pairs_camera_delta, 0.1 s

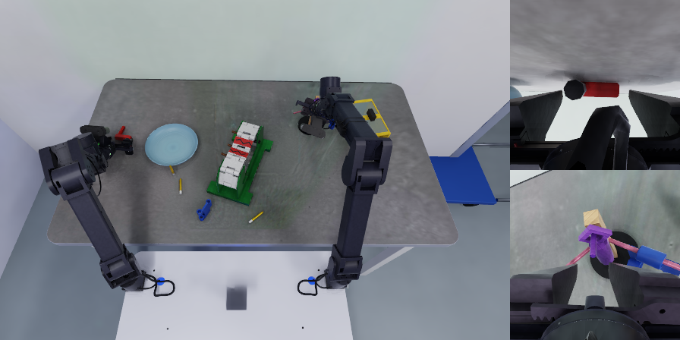R 217 -216 1072, -11 -9 99, 94 31 13, 35. L -527 -120 1120, 11 -49 86, -99 -10 7, 82. Camera 928, 2 -52 -85

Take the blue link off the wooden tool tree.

R: position x=+3 y=+2 z=-14 rotation rx=-0.6 ry=-0.2 rz=+0.7 grip=+1 | L: position x=+0 y=+0 z=+0 rotation rx=+0.1 ry=+0.0 rz=+0.0 grip=+1
